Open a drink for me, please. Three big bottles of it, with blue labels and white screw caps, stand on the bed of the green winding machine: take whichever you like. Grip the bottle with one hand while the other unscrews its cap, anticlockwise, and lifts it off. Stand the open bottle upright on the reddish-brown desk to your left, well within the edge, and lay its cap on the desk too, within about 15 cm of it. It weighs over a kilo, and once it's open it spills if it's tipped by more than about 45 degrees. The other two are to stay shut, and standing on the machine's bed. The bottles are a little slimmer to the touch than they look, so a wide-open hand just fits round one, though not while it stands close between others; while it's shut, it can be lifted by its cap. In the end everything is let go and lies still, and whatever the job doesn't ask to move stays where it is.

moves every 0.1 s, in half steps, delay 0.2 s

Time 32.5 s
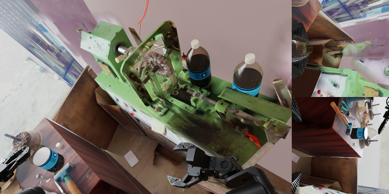C554 R464699298414544527530500595094e537659197 L298689324513550586599500485025e350638208

L505504499
L503504499
L503504499
L503502499
L503502499
L503502499
L503502499
hold
L503502499500500500532
L503504499500500500532
L500502500500500500529
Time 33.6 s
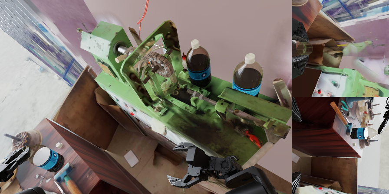C554 R464699298414544527530500595094e537659197 L299689324513550585599500485026e349638208

L494496499502498501514
L493488493e494482491
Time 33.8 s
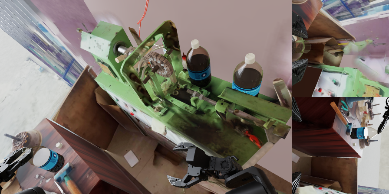C554 R464699298414544527530500595094e537659197 L300690324514551585599499484048e349638208

L493480489e492474486
L493466473
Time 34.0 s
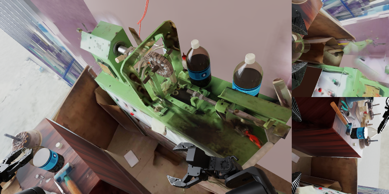C554 R464699298414544527530500595094e537659197 L300689324513550586599499485056e349637208

L494448464
L488436455
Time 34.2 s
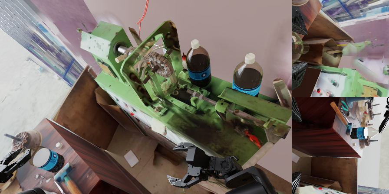C554 R464699298414544527530500595094e537659197 L299687323513550586599499485056e349635206

L489436456
L489452468
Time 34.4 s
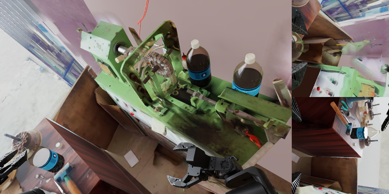C554 R464699298414544527530500595094e537659197 L299682319513550586599499485056e349632203

L492468479
L496484491e496478491
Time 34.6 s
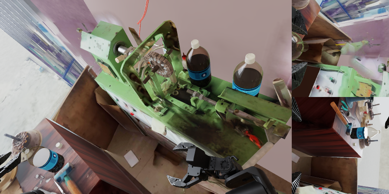C554 R464699298414544527530500595094e537659197 L298676315513550586599499485056e350629200

L498494496e494482494
hold
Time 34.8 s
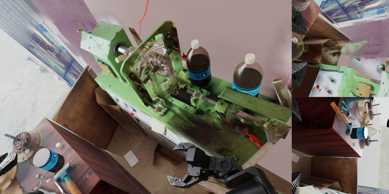C554 R464699298414544527530500595094e537659197 L298673314513550586599500485056e350627199

hold
hold
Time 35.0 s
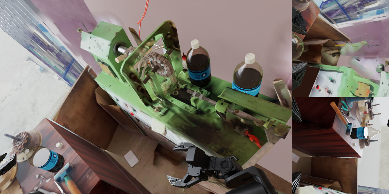C554 R464699298414544527530500595094e537659197 L297673313513550586599500485056e350625198

hold
hold
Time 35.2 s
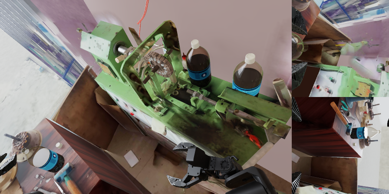C554 R464699298414544527530500595094e537659197 L298673313513550586599500485056e350625198

hold
hold
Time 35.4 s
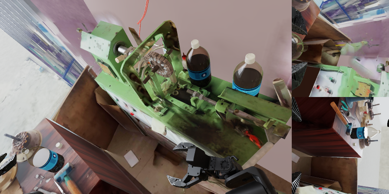C554 R464699298414544527530500595094e537659197 L297673313513550586599500485056e350625198

hold
hold
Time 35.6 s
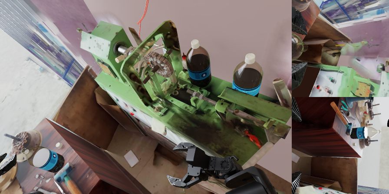C554 R464699298414544527530500595094e537659197 L297673313513550586599500485056e350625198

hold
hold
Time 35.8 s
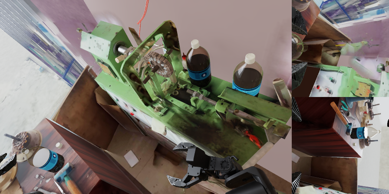C554 R464699298414544527530500595094e537659197 L297673313513550586599500485056e350625198

hold
hold
